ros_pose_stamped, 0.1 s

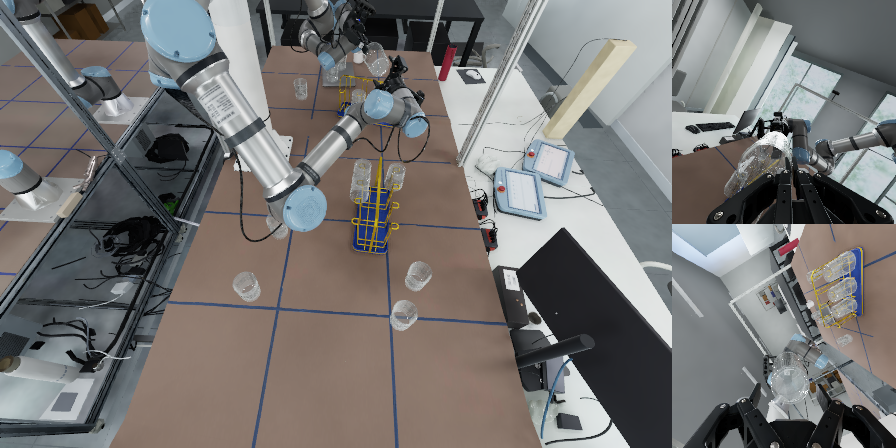R 527 -84 489, -27 96 5, -49 -10 -86, 88. L 466 6 511, 32 -95 -8, -81 -31 50, 6. Camera 403 -1122 1004, -2 57 -82, 100 5 1
right_pose: {position: {x: 0.5275, y: -0.0840, z: 0.4885}, orientation: {x: -0.685, y: 0.087, z: 0.281, w: 0.666}}
right_gripper: {position: 0.0878}
left_pose: {position: {x: 0.4659, y: 0.0061, z: 0.5112}, orientation: {x: 0.688, y: -0.261, z: 0.428, w: 0.525}}
left_gripper: {position: 0.0057}

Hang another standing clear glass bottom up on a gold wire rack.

right_pose: {position: {x: 0.5277, y: -0.0841, z: 0.4885}, orientation: {x: -0.685, y: 0.087, z: 0.281, w: 0.666}}
right_gripper: {position: 0.0877}
left_pose: {position: {x: 0.4674, y: 0.0049, z: 0.5123}, orientation: {x: 0.686, y: -0.262, z: 0.430, w: 0.526}}
left_gripper: {position: 0.0001}
